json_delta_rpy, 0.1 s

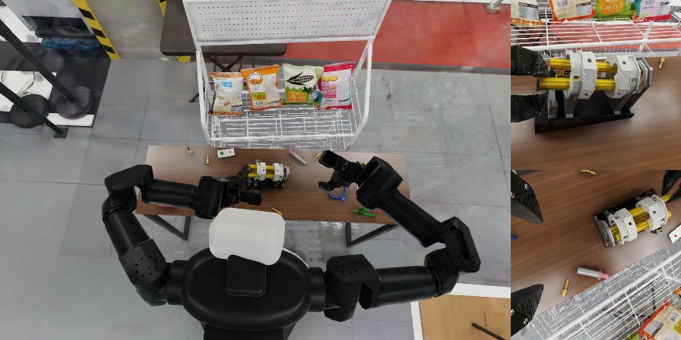R 426 -263 188, 33 31 -89, 89 -41 18, 80. L 423 38 120, 61 -28 -74, -75 8 -65, 17. Camera 4 -26 1327, 35 2 -94, 5 -100 -1

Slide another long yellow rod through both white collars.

{"left": {"grip": 0.33}}
